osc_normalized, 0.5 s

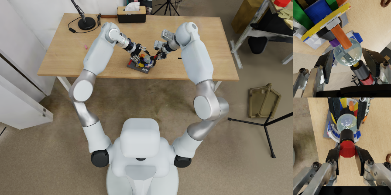R 561 -85 133, 31 41 -86, 95 -23 23, 24. L 587 -27 92, 5 -67 -74, 64 -55 54, 50. Camera -131 -18 877, 48 -1 -88, 0 -100 1

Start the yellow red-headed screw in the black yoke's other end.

[0.000, 0.003, 0.001, -0.006, 0.006, -0.012, 0.24, 0.000, 0.000, 0.000, 0.000, 0.000, 0.000, 0.26]
